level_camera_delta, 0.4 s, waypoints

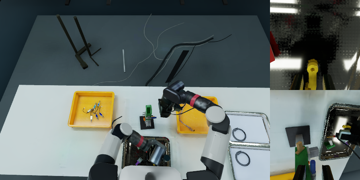R 160 1056 354, -16 95 -26, 7 -25 -97, 21. L 119 1292 106, 0 100 0, 100 0 -1, 26. Camera 1309, -2 89 45, 100 2 0

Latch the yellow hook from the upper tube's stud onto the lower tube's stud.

R500500500500500500499 L499500500499499500474
